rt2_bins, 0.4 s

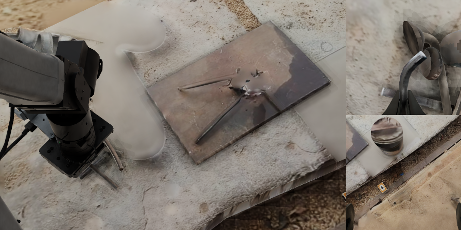R 274 -275 395, 44 -1 -90, -2 -100 1, 98. L 243 284 30, -2 19 -98, 89 -44 -10, 6. Camera -1 -3 701, 45 19 -87, 17 -98 -13

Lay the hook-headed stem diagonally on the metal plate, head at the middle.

0 128 128 128 128 128 128 0 143 91 166 114 125 57 255
